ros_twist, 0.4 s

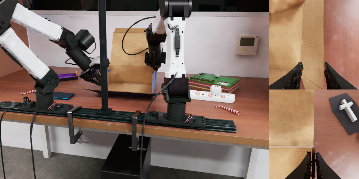R 437 -126 100, 64 0 -77, 2 -100 2, 5. L 183 83 87, 32 -55 -78, -93 -2 -37, 34. Camera -749 -257 367, 93 19 -31, 20 -98 1

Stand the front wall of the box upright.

right_twist: {linear: {x: 0.004, y: -0.003, z: 0.001}, angular: {x: 0.01, y: -0.01, z: -0.01}}
right_gripper: {position: 0.001}
left_twist: {linear: {x: 0.000, y: -0.001, z: 0.000}, angular: {x: 0.00, y: 0.00, z: -0.01}}
left_gripper: {position: 0.034}
